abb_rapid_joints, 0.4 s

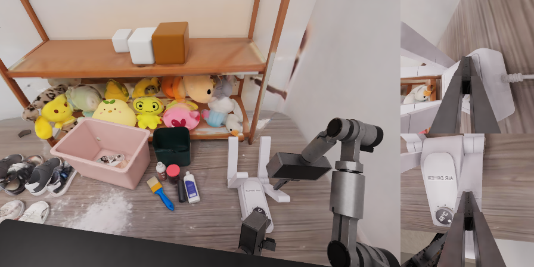R joints 136 -99 -82 -78 -2 123 -10, 504 -222 134, 1 17 -99, 16 -97 -17, 0. L joints -64 -123 152 -65 83 34 17, 397 -192 85, 68 -54 -49, -57 2 -82, 0. Torso joints 649. Base. Head 7 46. Camera 141 7 753, 69 9 -72, 13 -99 0
T_ROB_R: MoveAbsJ [136.5,-98.5,-82.3,-77.7,-2.0,122.7,-9.6], vmax, fine, tool0;
T_ROB_R: g_MoveTo 0.0;
T_ROB_L: MoveAbsJ [-63.9,-123.2,152.2,-65.1,82.8,34.2,17.1], vmax, fine, tool0;
T_ROB_L: g_MoveTo 0.0;
Set_torso [648.5];
Set_base [0.0,0.0,0.0];
Set_head [7.1,45.9];

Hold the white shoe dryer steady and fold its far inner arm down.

T_ROB_R: MoveAbsJ [128.5,-97.7,-83.8,-74.0,-2.0,115.3,-10.0], vmax, fine, tool0;
T_ROB_L: MoveAbsJ [-63.5,-123.4,152.0,-65.5,81.2,34.7,18.5], vmax, fine, tool0;
Set_head [6.9,45.8];
